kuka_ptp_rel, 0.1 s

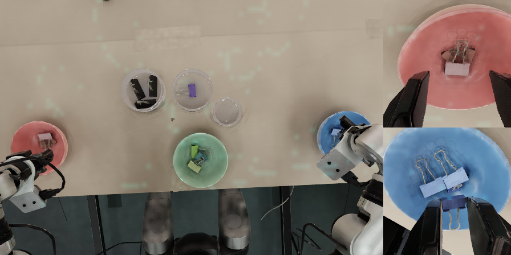R joints -82 -66 55 63 -24 -68 83, 289 -342 92, -4 -23 -97, 72 67 -19, 18. L joints -78 85 -55 33 89 -86 -3, 267 349 78, 18 12 -98, -21 97 8, 48. Camera 338 -4 722, -2 1 -100, -3 -100 -1

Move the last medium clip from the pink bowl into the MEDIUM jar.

R: PTP_REL {A1 1.38, A2 -0.55, A3 -0.81, A4 -8.93, A5 2.25, A6 6.76, A7 1.55}
R: GRIP(0.0)
L: PTP_REL {A1 2.19, A2 -0.11, A3 -1.77, A4 0.51, A5 3.76, A6 6.45, A7 6.78}
L: GRIP(43.7)
